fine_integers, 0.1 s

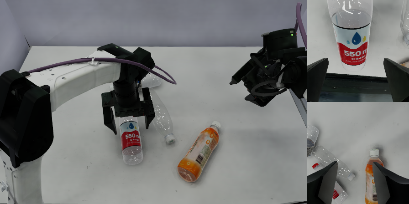R 334 -244 212, 66 -1 -75, -54 -70 -47, 57. L 284 76 95, 7 1 -100, 18 -98 0, 92. Camera -115 4 709, 63 0 -78, 0 -100 0
33437,-24416,21231,-25000,10526,-9509,5689,28417,7581,9515,-31241,-2889,-1157,9160

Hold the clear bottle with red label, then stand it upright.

33705,-24146,22170,-24774,10502,-9660,5714,27905,7707,10015,-31126,-2987,-776,9160
